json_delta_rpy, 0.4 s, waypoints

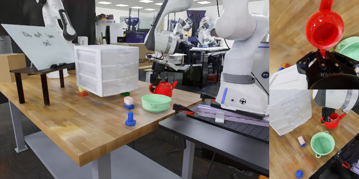R 447 44 59, 12 23 -97, -86 51 1, 17. Camera -297 891 367, 70 -66 -27, -69 -73 0

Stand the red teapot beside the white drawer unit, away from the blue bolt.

{"arm": {"position": {"x": 2.1, "y": -0.2, "z": -6.5}, "rotation": {"roll": 0.0, "pitch": -0.4, "yaw": 0.0}, "grip": 0.00}}
